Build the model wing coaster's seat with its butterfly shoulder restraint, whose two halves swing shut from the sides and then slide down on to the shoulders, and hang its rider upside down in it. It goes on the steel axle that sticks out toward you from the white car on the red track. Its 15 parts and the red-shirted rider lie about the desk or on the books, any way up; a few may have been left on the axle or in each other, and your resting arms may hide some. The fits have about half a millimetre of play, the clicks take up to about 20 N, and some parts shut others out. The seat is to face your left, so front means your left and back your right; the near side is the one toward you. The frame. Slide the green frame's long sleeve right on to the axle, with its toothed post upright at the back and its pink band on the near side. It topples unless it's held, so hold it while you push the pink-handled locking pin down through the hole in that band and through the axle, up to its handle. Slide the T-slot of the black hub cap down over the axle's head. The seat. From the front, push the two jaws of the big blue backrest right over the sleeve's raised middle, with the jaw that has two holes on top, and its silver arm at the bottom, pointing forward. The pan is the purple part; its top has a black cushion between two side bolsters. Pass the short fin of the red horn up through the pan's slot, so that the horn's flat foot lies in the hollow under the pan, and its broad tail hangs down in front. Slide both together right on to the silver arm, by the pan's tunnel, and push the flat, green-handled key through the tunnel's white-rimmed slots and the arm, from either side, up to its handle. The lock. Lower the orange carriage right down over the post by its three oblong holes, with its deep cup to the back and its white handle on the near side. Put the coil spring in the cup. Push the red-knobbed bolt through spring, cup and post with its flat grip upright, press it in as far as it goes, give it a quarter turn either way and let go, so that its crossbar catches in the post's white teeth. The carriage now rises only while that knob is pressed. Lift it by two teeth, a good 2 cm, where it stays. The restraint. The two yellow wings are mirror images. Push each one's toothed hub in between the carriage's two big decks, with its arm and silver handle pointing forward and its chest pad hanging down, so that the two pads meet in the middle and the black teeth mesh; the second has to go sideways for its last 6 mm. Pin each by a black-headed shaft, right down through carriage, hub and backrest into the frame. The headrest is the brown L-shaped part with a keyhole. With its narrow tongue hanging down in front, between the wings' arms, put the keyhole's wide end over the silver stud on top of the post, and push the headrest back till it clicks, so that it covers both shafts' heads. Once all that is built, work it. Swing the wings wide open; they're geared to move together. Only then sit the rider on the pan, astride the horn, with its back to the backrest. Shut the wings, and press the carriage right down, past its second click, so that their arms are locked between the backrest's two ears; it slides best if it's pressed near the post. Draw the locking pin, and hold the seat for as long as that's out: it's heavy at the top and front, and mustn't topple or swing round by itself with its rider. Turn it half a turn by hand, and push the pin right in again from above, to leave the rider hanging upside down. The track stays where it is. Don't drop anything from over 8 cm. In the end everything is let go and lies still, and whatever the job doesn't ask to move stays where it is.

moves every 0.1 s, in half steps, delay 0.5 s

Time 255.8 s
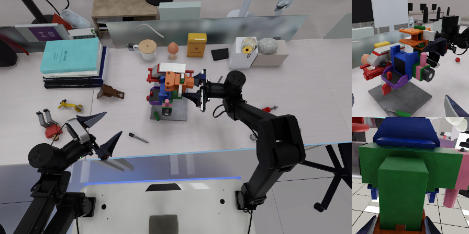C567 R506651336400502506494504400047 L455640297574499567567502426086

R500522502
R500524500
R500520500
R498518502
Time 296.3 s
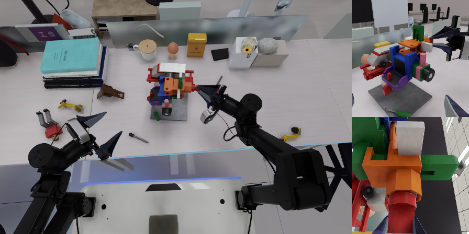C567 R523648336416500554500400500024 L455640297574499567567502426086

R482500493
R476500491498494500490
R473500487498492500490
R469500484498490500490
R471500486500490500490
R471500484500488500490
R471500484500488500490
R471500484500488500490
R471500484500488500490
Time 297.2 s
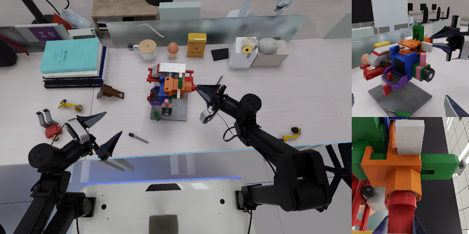C567 R522648336417500555500400501024 L455640297574499567567502426086

R471500484500488500490
R471500484500488500490
R471500484500488500490
R471500484500488500490
R471500484500488500490
R471500484500488500490
R471500484500488500490
R476500491500494500490
R482498495502498500490
R482498497
R478498493492496502490
R474498491482494501490
R471500486484490501490
R467500482490486501490
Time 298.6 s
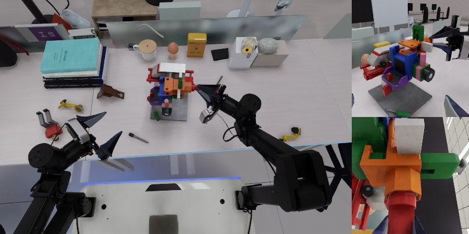C567 R522648336417500556500400500024 L455640297574499567567502426086

R467500482506486502490
R467500482516486501490
R467498482524486499490
R469498482526486499490
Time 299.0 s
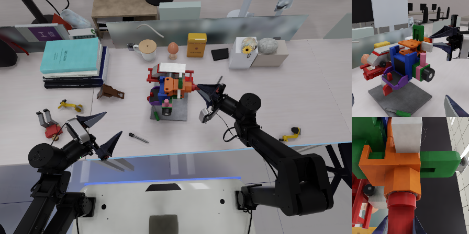C567 R522648336418504558500400506024 L455640297574499567567502426086

R469498482518486499490
R469500482508486498490
R469500482492486500490
R469500482482486501490
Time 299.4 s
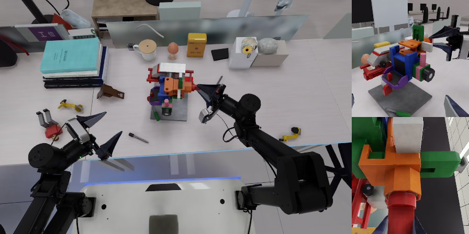C567 R522648336418499558500400498024 L455640297574499567567502426086

R467502482482486501490
R467502482490486501490
R469502482494486502490
R469502482496486502490
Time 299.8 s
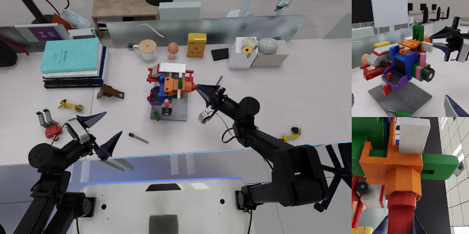C567 R522647336418496557499400492024 L455640297574499567567502426086

R467502482496486502490
R469500482496486502490
R469500482496486502490
R469500482496486502490
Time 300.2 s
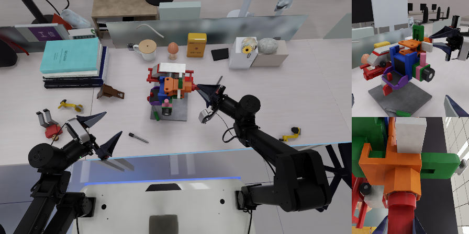C567 R522648336418499558499400497024 L455640297574499567567502426086

R467500482496486502490
R469500482496486502490
R477500489502492500490
R482498495508498500490
R484496497512500501490
R480496495500496500490
R476498491484494499490
R473500489484490499490
R469500484492486502490
R467500482498484502490
R469498482508486500490
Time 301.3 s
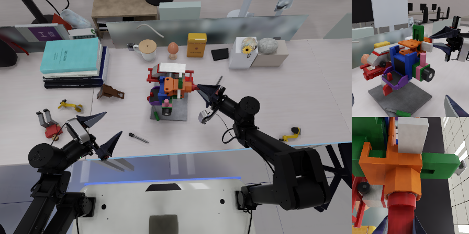C567 R522648336419497559499400495024 L455640297574499567567502426086

R469498482518486501490
R469498482526486499490
R469498482528486499490
R469498482518486499490
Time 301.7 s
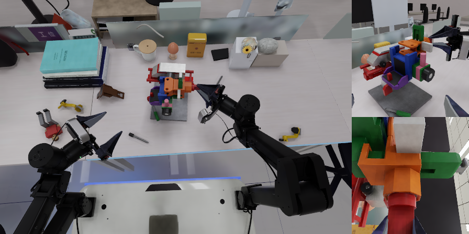C567 R522648336419501559499400500024 L455640297574499567567502426086

R469498482508486498490
R471500482492486500490
R471500482480486499490
R473502483482486499490
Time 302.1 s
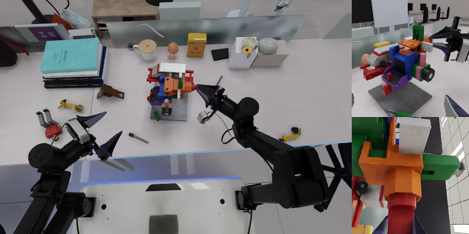C567 R522647336419493558499401487024 L455640297574499567567502426086

R473502483490486499490
R473500483496486502490
R473500483498486502490
R473500483498486500490
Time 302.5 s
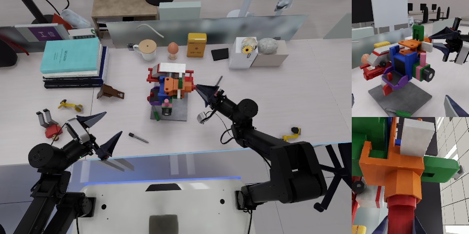C567 R522647336419495558498401489024 L455640297574499567567502426086

R475500483498486500490
R475500483498486500490
R475500483498486500490
R475500483498486500490
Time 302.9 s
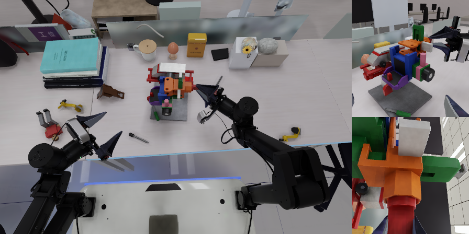C567 R521647336419496559499400492024 L455640297574499567567502426086

R475500483500486500490
R483500489500492500490
R490498495500498500490
R490498497
R486500493490496501490
R482500491480494501490
R479500487482492501490
R477500485492488500490
R473500481498486500490
R475500481498486500490
R477500481510486501490
R477500481520486499490
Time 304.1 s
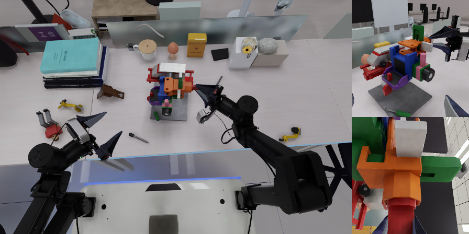C567 R521647336420501560499400500024 L455640297574499567567502426086

R477498481526484499490
R477498481528484497490
R477498481520486499490
R477498481510486499490
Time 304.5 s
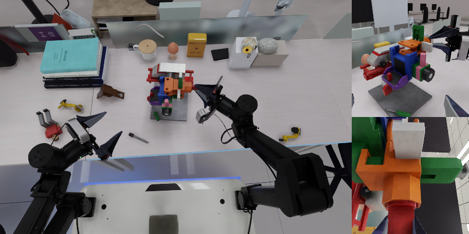C567 R520648336420501560499400500024 L455640297574499567567502426086

R477498481494486498490
R477498481482486499490
R477500481486486499490
R477502481492486500490
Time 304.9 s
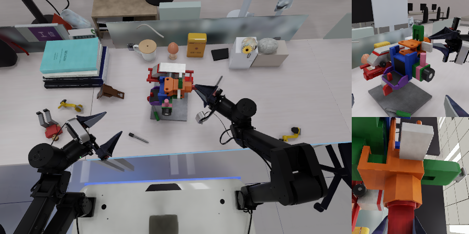C567 R520647336419492558499401486024 L455640297574499567567502426086

R477500481498486500490
R477500481498486500490
R477500481498486500490
R477500481498486500490
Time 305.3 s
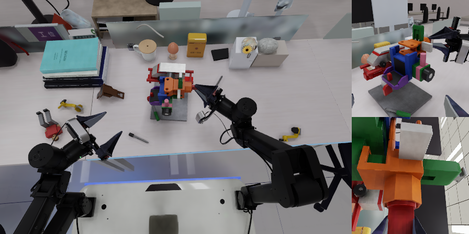C567 R520647336419496559499400491024 L455640297574499567567502426086

R477500481498486500490
R477500481498486500490
R477500481498486500490
R477500481500486500490
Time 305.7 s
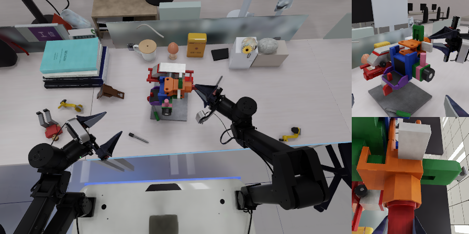C567 R520647336419497559498400492024 L455640297574499567567502426086

R479500483484488501490
R481500485468490500490
R481502485458490502490
R481502485458490502490
R481500485458490502490
R481500485458490504490
R481500485458490504490
R481500485458490504490
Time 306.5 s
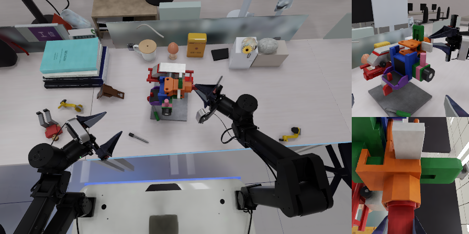C567 R520648336420507559499401510024 L455640297574499567567502426086

R481498485458490506490
R481498485458490506490
R481498485458490506490
R483496485458490506490
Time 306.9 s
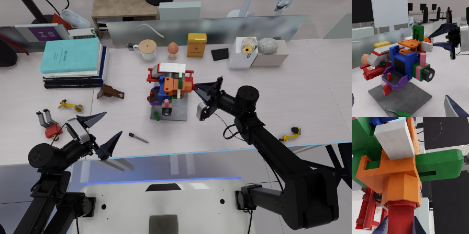C567 R520648336420522556499406535024 L455640297574499567567502426086

R483496485458490508490
R481496485458490508490
R481496485458492508490
R483494485458492508490
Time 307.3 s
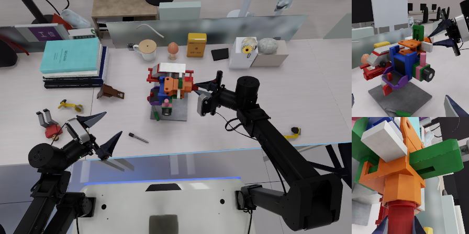C567 R520648336421534551500417556024 L455640297574499567567502426086

R483494487459490510490
R483494487459492510490
R483494487459492510490
R483492487457492510490
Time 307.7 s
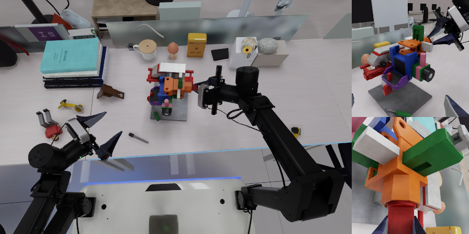C567 R520648336421545541502434576024 L455640297574499567567502426086

R483492489457492510490
R483492489459494510490
R483492489459494512490
R483492489459494512490
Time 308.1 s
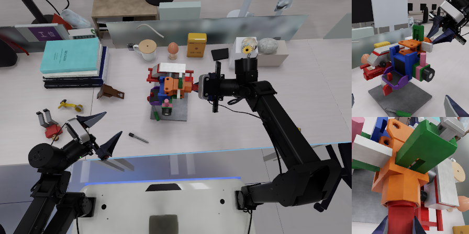C567 R520648335421554529503456590024 L455640297574499567567502426086

R477476489477492517490
R473460489497490522490
R474454491503490522490
R474450491503490522490
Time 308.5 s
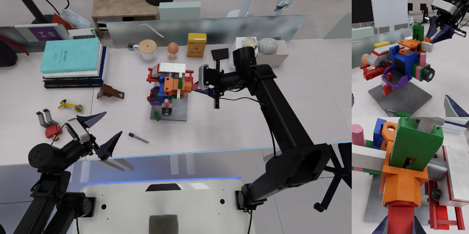C567 R520648335421559513504484599024 L455640297574499567567502426086

R473446489503490522490
R473448489503490522490
R473448489503490522490
R473446489503490522490
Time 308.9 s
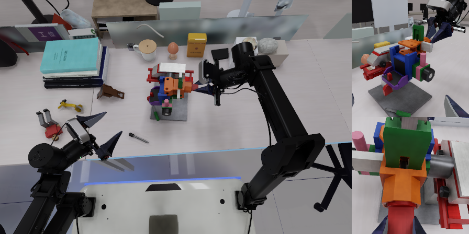C567 R520648335421560509504491599024 L455640297574499567567502426086

R475446489503490520490
R473448489503490520490
R474458491503490520490
R474464491503488520490
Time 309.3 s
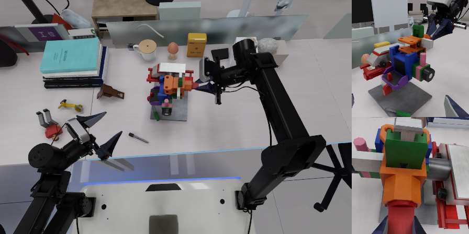C567 R520645335420560510505491599024 L455640297574499567567502426086

R472466491503488520490
R472468491503490522490
R474468491503490522490
R474466491503490520490
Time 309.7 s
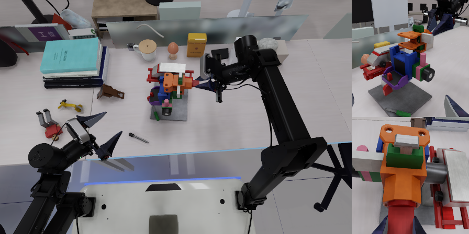C567 R520641335420560510505491599024 L455640297574499567567502426086

R474466491503490520490
R474468491503490520490
R484478493499492514490
R492486496495496510490
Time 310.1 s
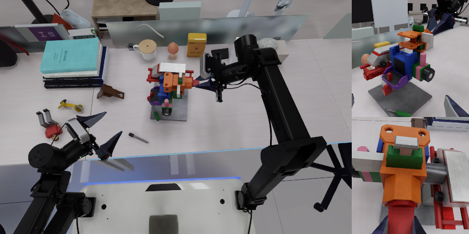C567 R520641335420560509505491599024 L455640297574499567567502426086

R494490496496498508490
R500492498498498506490
R502494500498498504490
R506498500
R504498500500498504490
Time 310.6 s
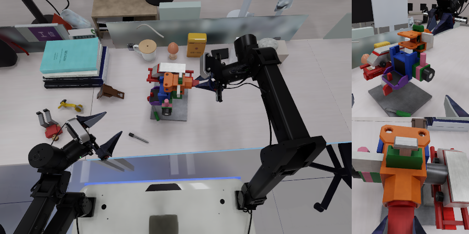C567 R520641335420560509505493600024 L455640297574499567567502426086

R500502500
R498506498
R498510498
R500510500
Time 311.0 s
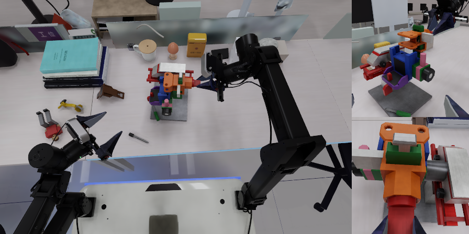C567 R522641335421561508506494600024 L455640297574499567567502426086

hold
hold
hold
hold
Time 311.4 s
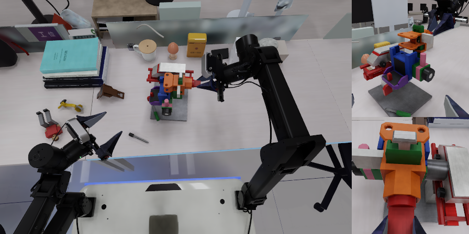C567 R522643334420560507506495600024 L455640297574499567567502426086

hold
hold
R500500500500500500514
R500500500500500500512
R500500498498500500509
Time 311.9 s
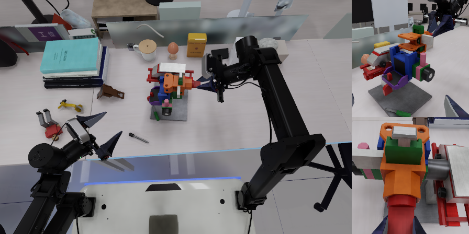C567 R522643335420559507505495600024 L455640297574499567567502426086

R500500496
R498500496
hold
hold
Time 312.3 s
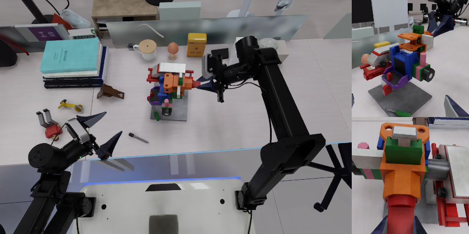C567 R522643335420559508505494600034 L455640297574499567567502426086

hold
hold
hold
R522482497 L493500512494494498460
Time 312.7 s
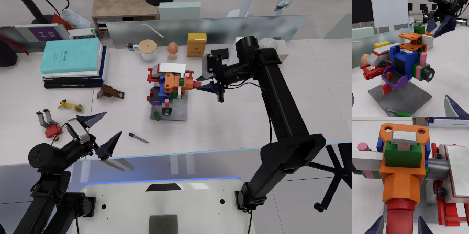C567 R522643335420560507505495600034 L455640297574499567567502426086

R542466496 L489502525486488495460
R551454483502508502500 L482506539478482491460
R546450470504514502500 L478508543472480491476
R525460475504512502500 L482506529480486493489
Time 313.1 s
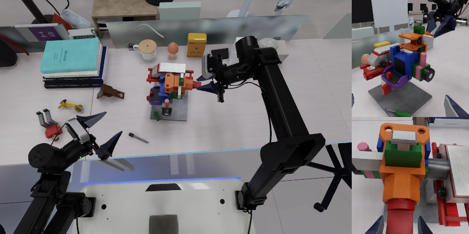C567 R522643335420560507505495600034 L455640297574499567567501426079

R508470466508520504500 L482510531478484491500
R500478454508530508500 L478514541475480489500
R501472450513536513500 L469516550471472488500
R500476454515538517500 L467520548469472488500
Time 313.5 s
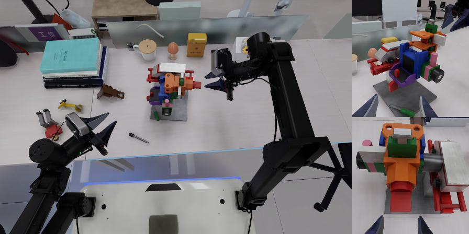C567 R531636333421560512510493599034 L452641303568505573574491433031

R502492454513538521500 L468520546471472488500
R504496454513536523500 L468524544471472488500
R506500454513532527500 L464526542470470490500
R506504454512530531500 L464528540470470490500
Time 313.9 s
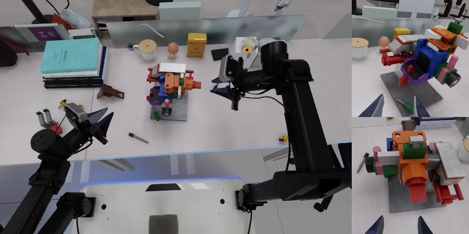C567 R532631323421555528526489596034 L448644311558514580580477445030

R506510456514526535500 L464530538470468490500
R506510456514524537500 L462532536470468490500
R506516458514520537500 L460532532472468493500
R508518460514518539500 L460534530474468493500
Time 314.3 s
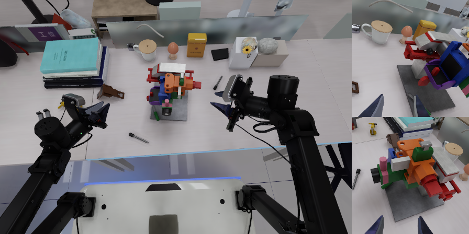C567 R532631311423541548548488587034 L442648319544526586587463467030

R508520466512514539500 L459536528474466495500
R510516470512510537500 L459536526474464495500
R507504486509506522500 L457536524476464497500
R506492500505504510500 L455538522476464499500
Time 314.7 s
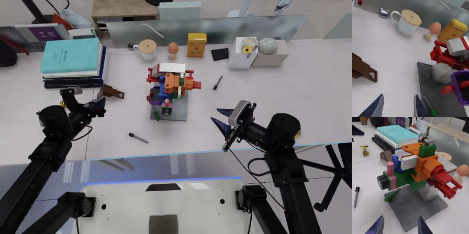C567 R533636300424520561561494579034 L435654326528541587589455492030

R506488506506506502500 L455538518476464499500
R504494504 L453538516476462501500
R504496506 L453538512478462501500
R504498506 L451538510480460503500
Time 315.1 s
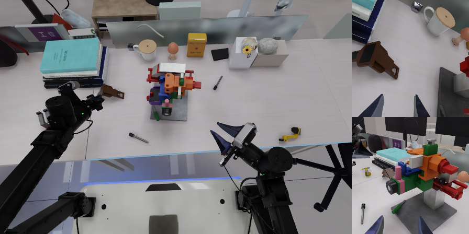C567 R533641294424501565565503576034 L428661332511554583587454519030

R504498504 L452536506480460505500
R502498502 L450534503480460507500
L450534501482460509500
L450534499481460511500
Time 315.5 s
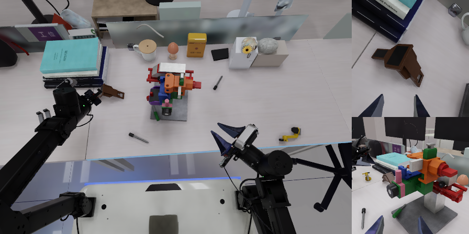C567 R534640294425500566566503575034 L419669336493567574580459545030

L450532495483460515500
L450530493485462517500
L448526491485462519500
L452522492487464519500
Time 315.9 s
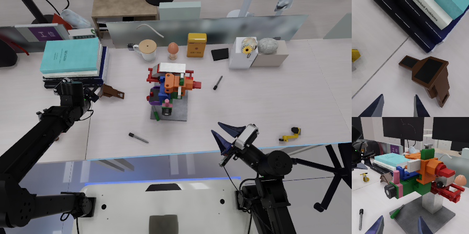C567 R534640294426499567567502574034 L411676338473574561567469567030

L466512490491474516500
L471510488491478514500
L470508492493480516500
L470508490493480516500
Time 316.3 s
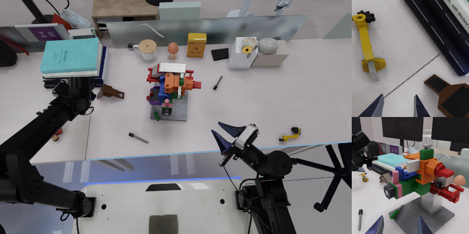C567 R534640294426499567567502574034 L401683338451576543550484585030

L475504489493484514500
L478502491495486514500
L480502491495486514500
L478502491493486514500
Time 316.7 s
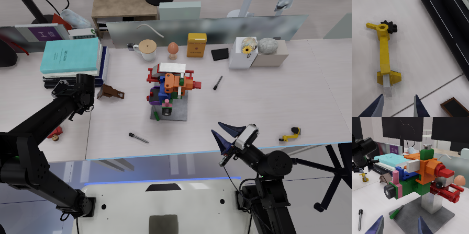C567 R534640294426499567567502574034 L397685338442574534541491591030

L478502491493486516500
L482500491495490512500
L488498491498494508500
L492494494498496506500
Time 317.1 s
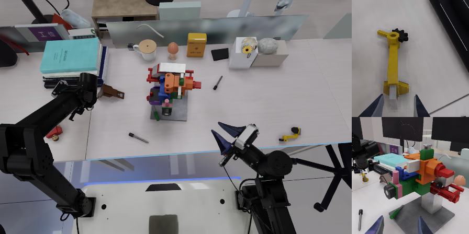C567 R534640294426499567567502574034 L394687337434571527533495594030

L494494494498498506500
L494494492498498506500
L494496492498498506500
L496498494
